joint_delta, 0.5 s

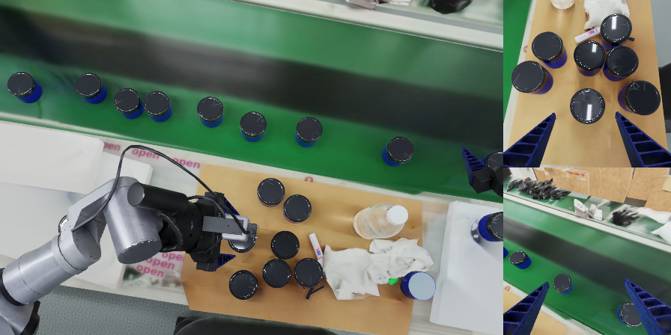R joints -7 -40 -34 -103 -71 75 -124, 444 -416 236, 76 32 -56, 38 -93 -1, 103. L joints -21 41 -34 -124 58 75 125, 247 31 99, 0 -58 -82, -100 0 0, 80. Camera 192 -9 1023, 21 2 -98, 9 -100 0

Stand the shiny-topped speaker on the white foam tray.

L519453452594449437553502
